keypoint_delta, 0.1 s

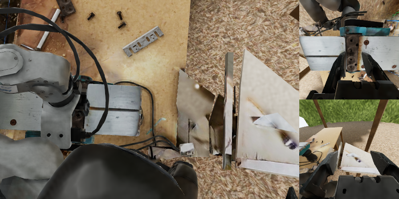R 281 530 -76, 4 26 96, 100 4 -5, 80. L -150 601 75, -2 98 -19, -100 -1 5, 38. Camera 761, 0 99 16, 100 0 0

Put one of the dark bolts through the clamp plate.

R500500500 L499484516514502489513498503
